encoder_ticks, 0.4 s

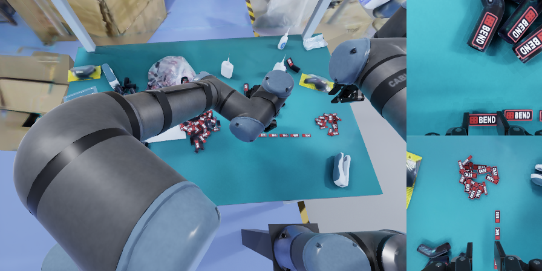R joints -88 -86 -112 -71 90 92, 449 -417 205, 0 1 -100, -100 0 0, 28. L joints -129 -121 -98 -51 90 -39, 402 -192 24, 0 0 -100, 1 -100 0, 33. Camera 82 -2 761, 39 0 -92, -1 -100 0
1045,1065,769,1240,3075,3090,28,584,673,929,1468,3071,1599,33

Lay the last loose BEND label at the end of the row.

1045,1065,769,1240,3075,3090,28,584,664,927,1478,3072,1607,0
